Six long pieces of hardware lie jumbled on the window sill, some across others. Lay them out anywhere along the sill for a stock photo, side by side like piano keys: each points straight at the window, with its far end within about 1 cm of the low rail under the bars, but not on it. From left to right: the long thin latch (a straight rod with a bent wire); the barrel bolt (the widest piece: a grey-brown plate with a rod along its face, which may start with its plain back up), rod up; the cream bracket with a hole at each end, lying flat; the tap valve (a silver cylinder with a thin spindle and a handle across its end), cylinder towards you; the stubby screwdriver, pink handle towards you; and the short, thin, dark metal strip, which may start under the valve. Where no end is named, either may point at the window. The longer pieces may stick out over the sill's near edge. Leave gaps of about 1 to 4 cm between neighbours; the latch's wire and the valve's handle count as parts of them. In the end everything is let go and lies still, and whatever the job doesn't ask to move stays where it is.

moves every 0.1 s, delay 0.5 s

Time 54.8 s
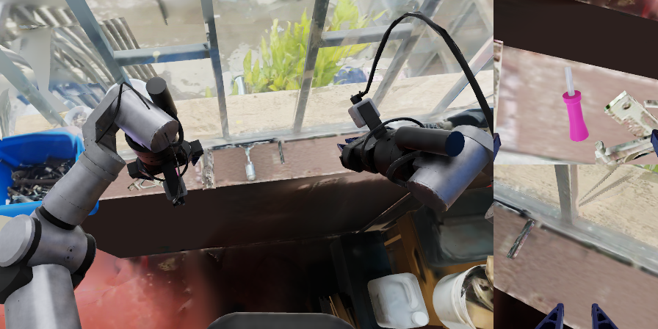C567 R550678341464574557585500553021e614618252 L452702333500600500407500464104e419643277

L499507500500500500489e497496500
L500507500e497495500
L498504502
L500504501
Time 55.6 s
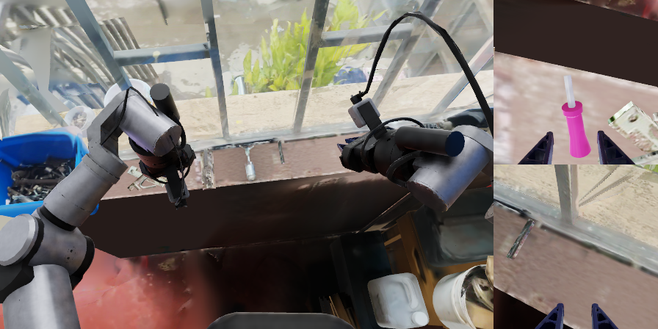C567 R550678341464574557585500553021e614618252 L452707333500600500407500464032e418643277

L500504500
L500504500
L500505500
L500505500
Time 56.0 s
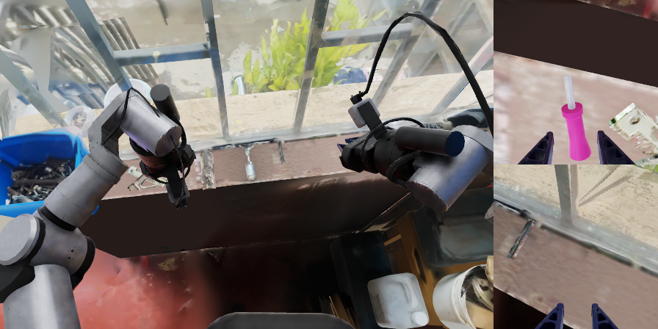C567 R550678341464574557585500553021e614618252 L452709334500600500407500464032e419643277

L500504500e498497500
L500504500e498496500
L499503501
L500503500
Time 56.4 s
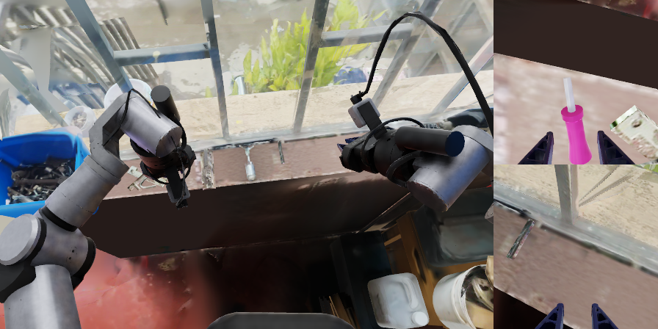C567 R550678341464574557585500553021e614618252 L452710334500600500407500464032e419643277

hold
hold
hold
hold
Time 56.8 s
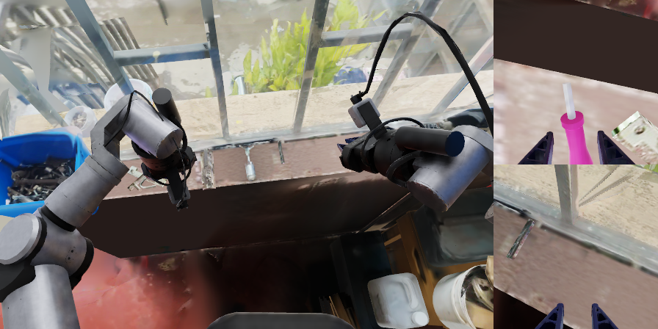C567 R550678341464574557585500553021e614618252 L452711334500600500407500464032e418643277

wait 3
L500500500500501500468
L500500500500501500468
L500500500500500500483
L500500500500500500485
L500500500500500500485
L500500500500500500485
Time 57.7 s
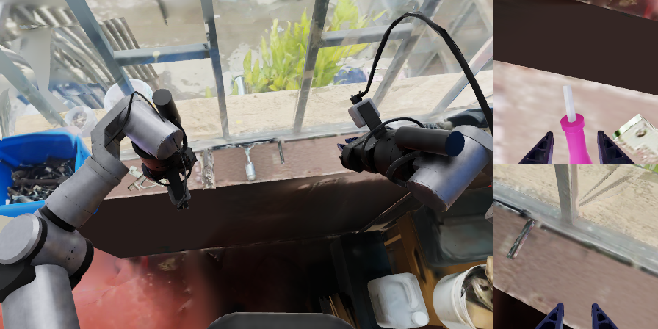C567 R550678341464574557585500553021e614618252 L452712334500600500407500464018e418643276

L501490500500501500490
L501480499
L503482500501504500490
L504490500501506500490
L502496499501503500490
L500497500
